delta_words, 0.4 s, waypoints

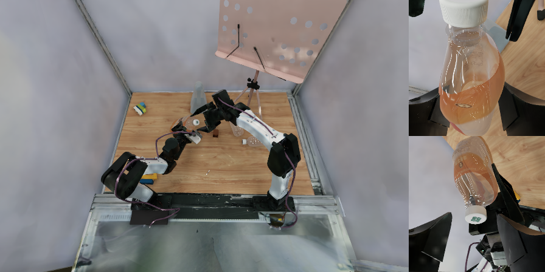R -60 732 494, -69 67 28, 38 66 -65, 68. L -125 803 512, 38 5 93, 60 75 -28, 58. Camera 964, -3 87 49, 100 3 0

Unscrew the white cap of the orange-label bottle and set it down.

R right 1 up 1 near 1 tipaway 0 close 41 L right 0 tipaway 0 close 40
